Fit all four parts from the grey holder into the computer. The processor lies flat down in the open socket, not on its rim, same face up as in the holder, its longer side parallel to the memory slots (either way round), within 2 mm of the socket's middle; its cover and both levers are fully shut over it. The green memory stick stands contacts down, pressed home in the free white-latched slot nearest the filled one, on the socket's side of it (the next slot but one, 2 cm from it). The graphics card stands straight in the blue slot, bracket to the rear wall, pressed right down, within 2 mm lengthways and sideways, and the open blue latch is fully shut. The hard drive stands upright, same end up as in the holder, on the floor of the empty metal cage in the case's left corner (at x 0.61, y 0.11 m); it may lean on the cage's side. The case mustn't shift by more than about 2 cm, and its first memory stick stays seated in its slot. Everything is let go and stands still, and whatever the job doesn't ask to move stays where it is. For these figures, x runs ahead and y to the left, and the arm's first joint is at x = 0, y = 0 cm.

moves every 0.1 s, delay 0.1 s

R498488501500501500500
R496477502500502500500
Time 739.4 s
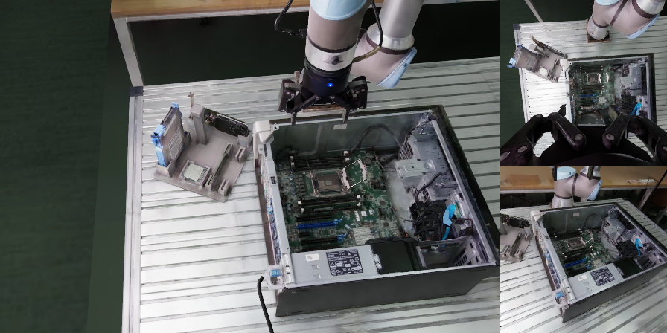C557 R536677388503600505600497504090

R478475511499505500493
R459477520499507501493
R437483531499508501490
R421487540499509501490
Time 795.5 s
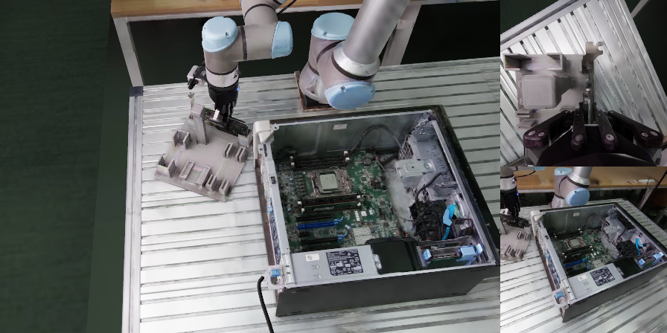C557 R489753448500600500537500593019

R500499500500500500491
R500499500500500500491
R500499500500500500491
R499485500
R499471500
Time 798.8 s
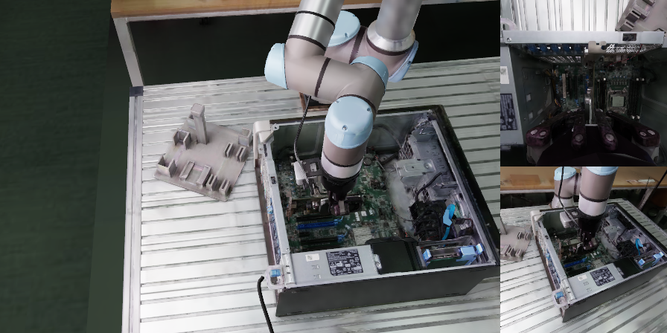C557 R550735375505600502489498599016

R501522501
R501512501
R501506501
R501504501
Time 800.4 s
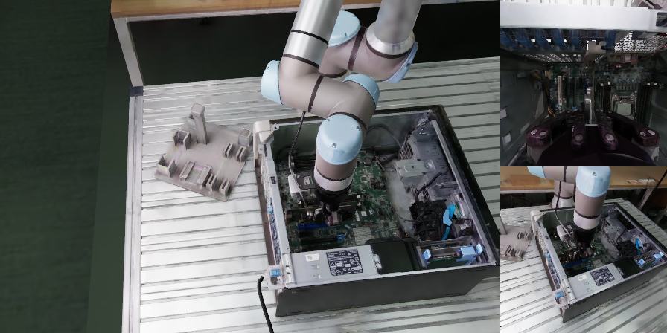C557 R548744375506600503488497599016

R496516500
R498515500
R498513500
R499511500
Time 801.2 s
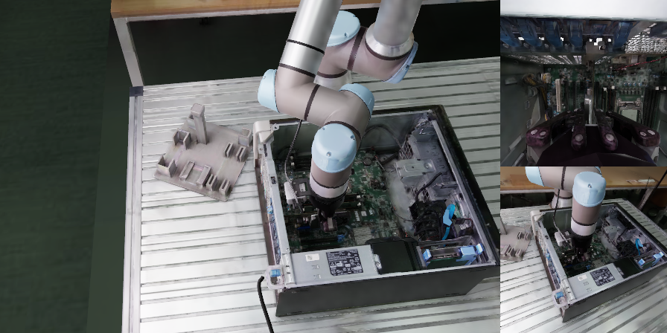C557 R546750375506600503488498599016

R500502501
hold
hold
hold
hold
hold
hold
hold
hold
hold
R500501501
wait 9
R500501501500500500514
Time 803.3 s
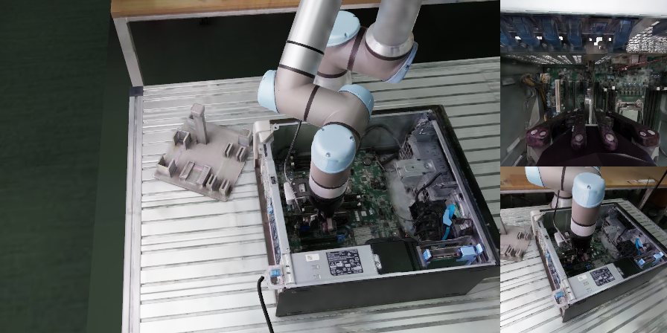C557 R546750375506600503488498599016

R500501501500500500512
R500501501500500500512
R500501501500500500512
R500499500500500500506
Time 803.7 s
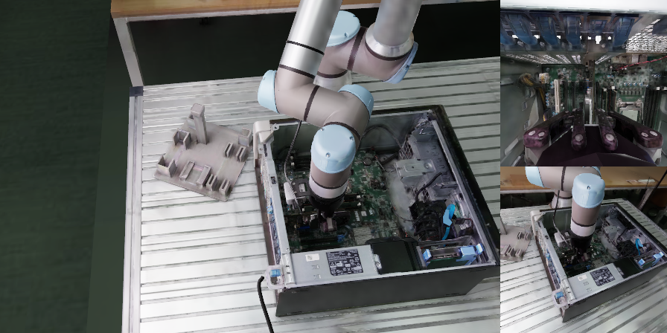C557 R546751375506600503488497599025

hold
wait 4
R500486499
R500473499
R500457500
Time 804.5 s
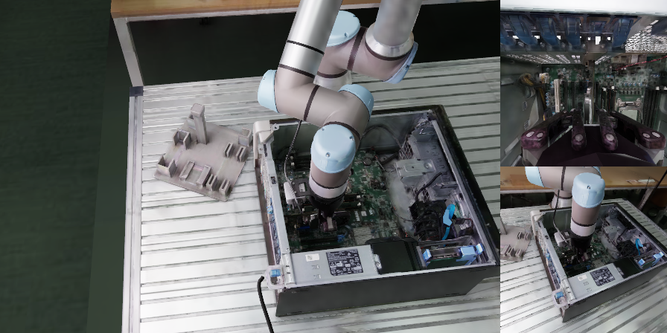C557 R546750375506600503488497599028

R500446500
R500432500500500497500
R500421500500500495500
R496410500500501492493
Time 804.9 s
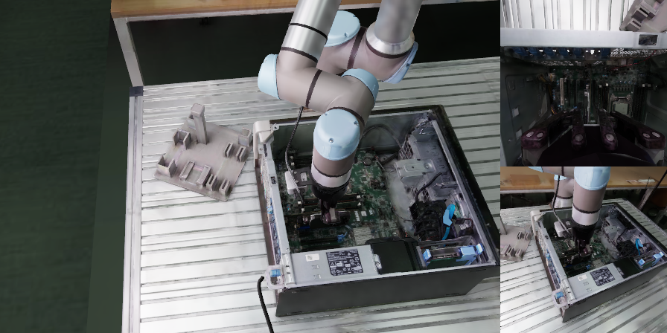C557 R546737375506600503488497599028

R491402500501501490493
R474404498501501487487
R458408497501500485487
R436430494501500484488
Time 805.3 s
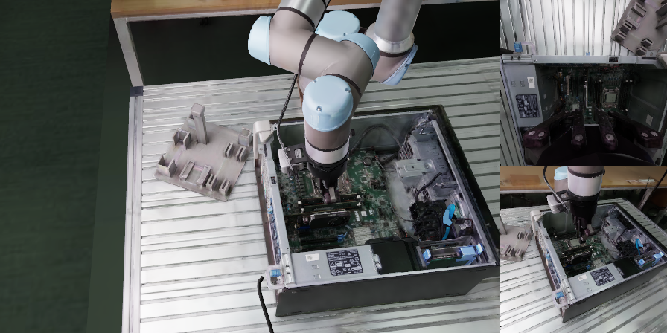C557 R544715374514599504488498599021

R419451493500500484490
R412488492500501484489
R411517491500501484491
R431548493501501484490
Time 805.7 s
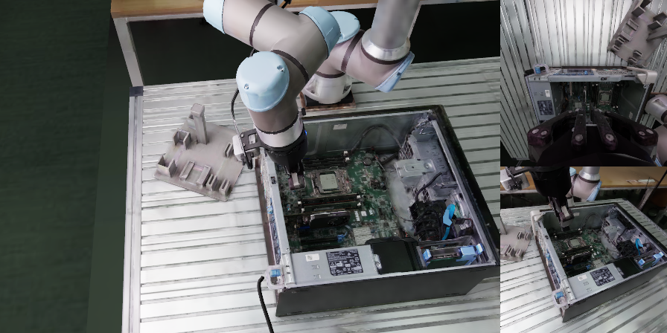C557 R526702372527596504488499599011

R450571495501501485491
R471576498501500488494
R484574499500500491500
R493556501500500494500
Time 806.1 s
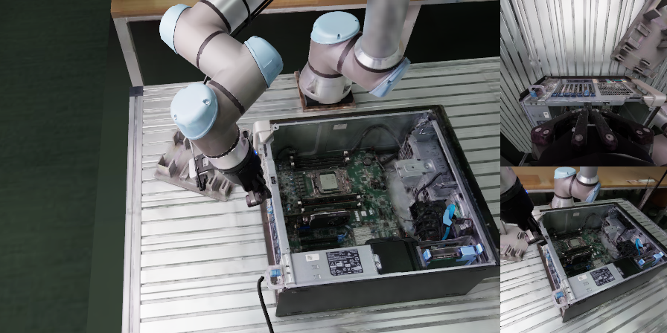C557 R512715371538592505489500599002

R497537501500500496500
R499522501
R500512501
R500507500
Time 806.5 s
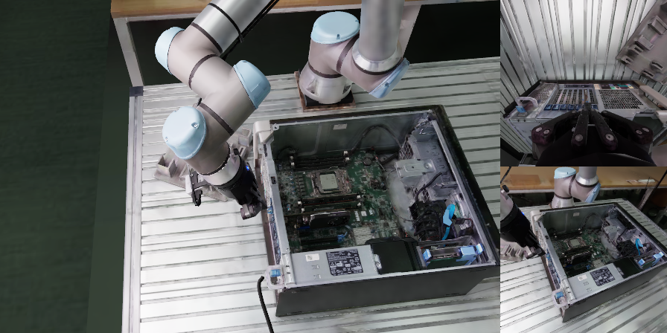C557 R511725371542591504489500599001

R501505500
R501503500
hold
hold
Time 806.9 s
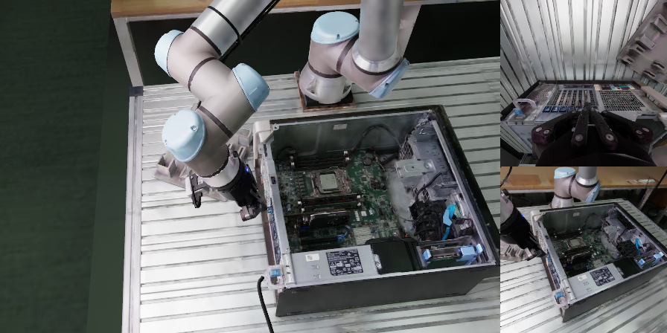C557 R511727371542590505489500599001

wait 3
R501505500
R501510500
R503514500
R505517501
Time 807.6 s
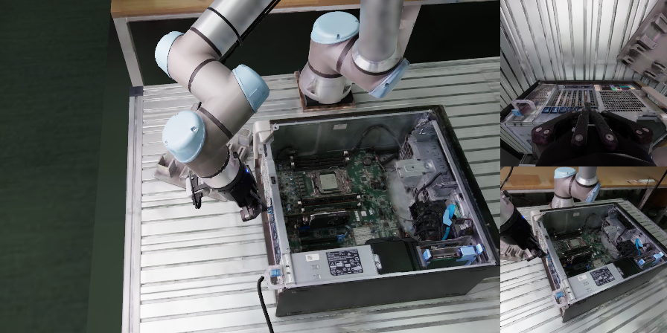C557 R511728371542590505489500599001

R507515501
R508512501
R509508501
R509505501
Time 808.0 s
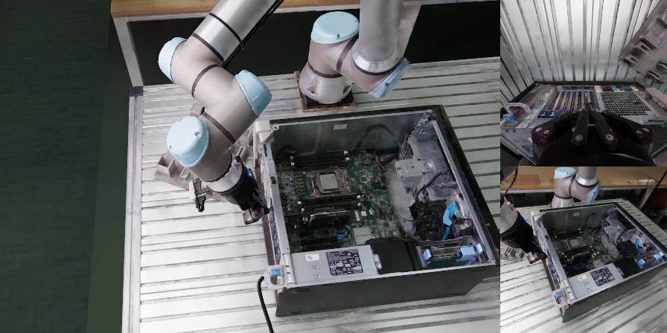C557 R513731371542590505489500599001

R507502500
R505500500
R503499500
R503499500
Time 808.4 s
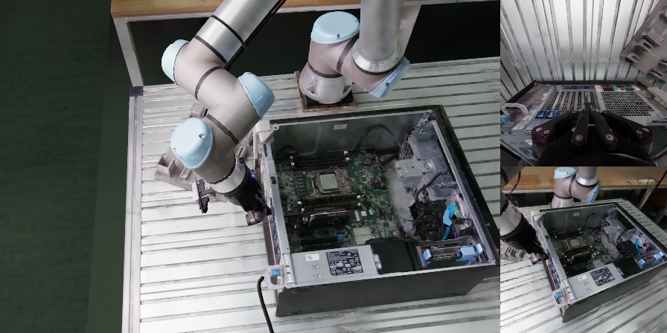C557 R514733371542591505489500599001

R503499500
R503499500
R503499500
R503499500
R503499500
R503499500
R503499500
R503499500
R503499500
R503499500
R503499500
R503499500
R503499500
R503499500
R493497499
R484495498
R477484497500500500514
R471474497500500501507
R474468497500500501518
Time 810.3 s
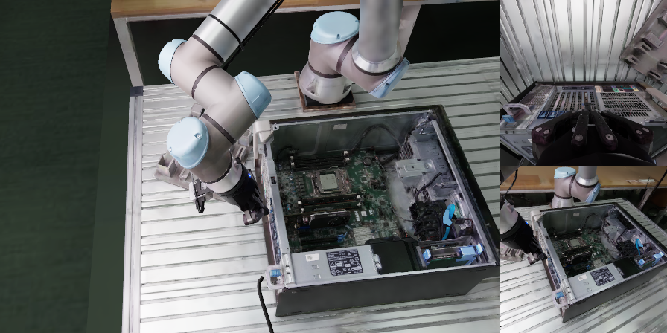C557 R512731371542590505489500599001

R479465498500500500518
R483466499500500500524
R487467499500500500526
R489468499500500500536
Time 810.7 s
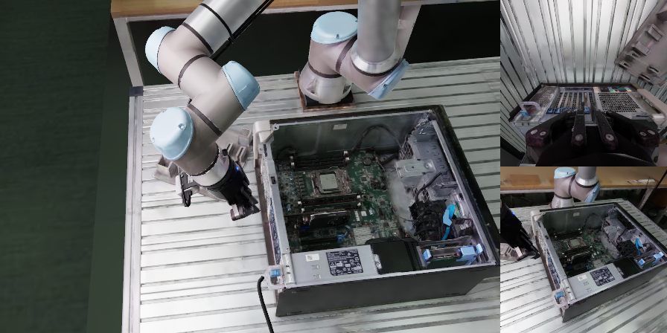C557 R506724370542590505489500599017

R490468499500500500533
R491468499500500501538
R491468499500500501533
R493475500500500501521
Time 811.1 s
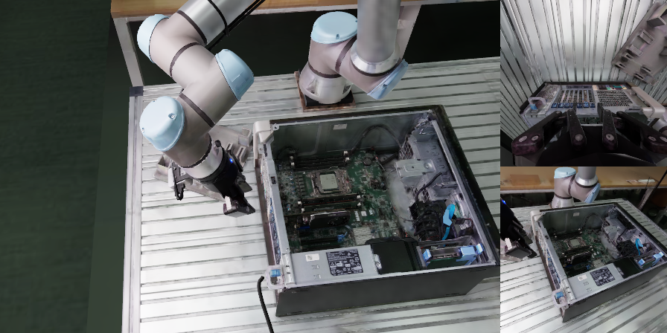C557 R504716370542590505489500599049

R495483500499500500516
R497489500499500500505
R498494500
R499496500
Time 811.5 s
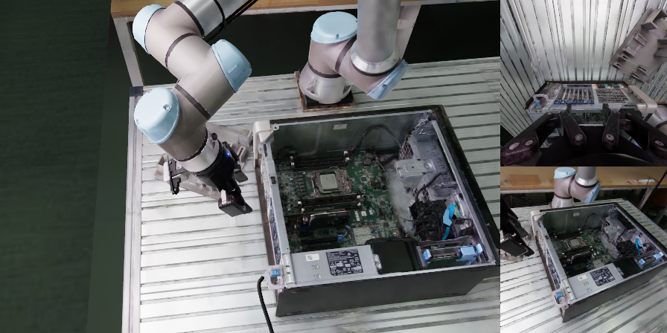C557 R503712370542590505489500599068

R499497500
R499497500
hold
hold
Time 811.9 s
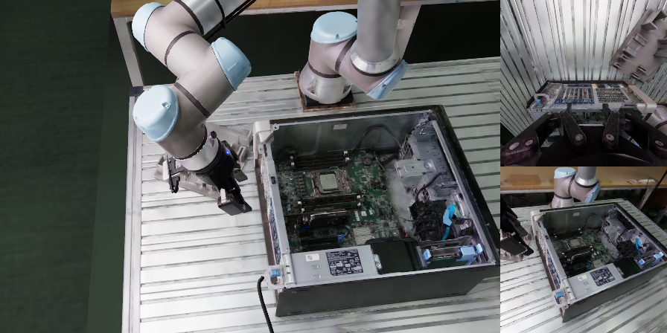C557 R503711370542590504489500599068

hold
hold
hold
hold
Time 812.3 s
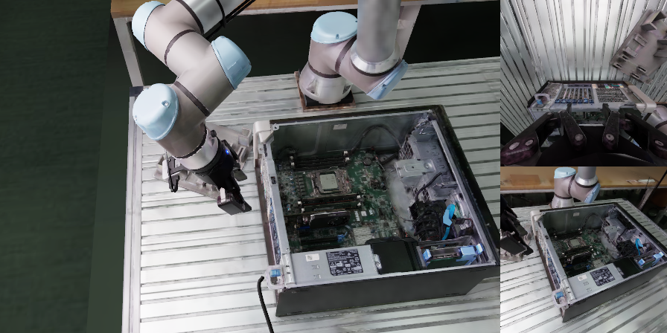C557 R503711370542591504489501599068

hold
hold
hold
hold
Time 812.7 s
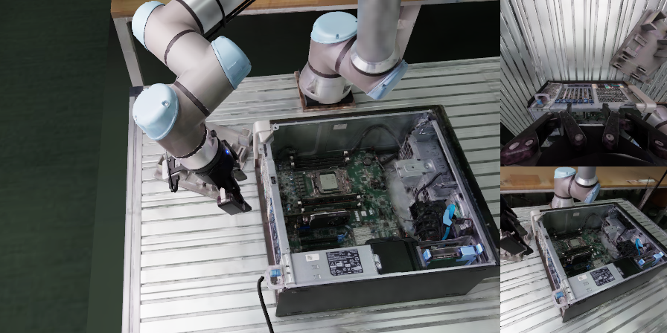C557 R503711370542591504489501599068

hold
hold
hold
hold
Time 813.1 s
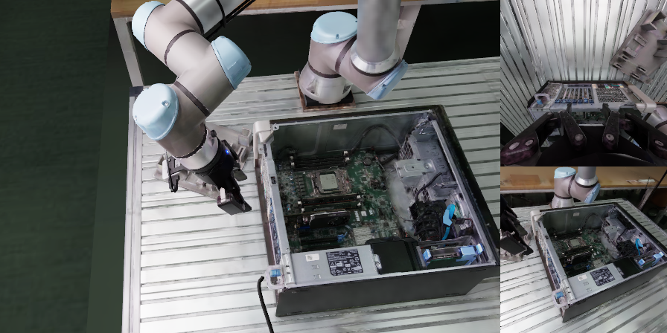C557 R503711370542591504489500599068

hold
hold
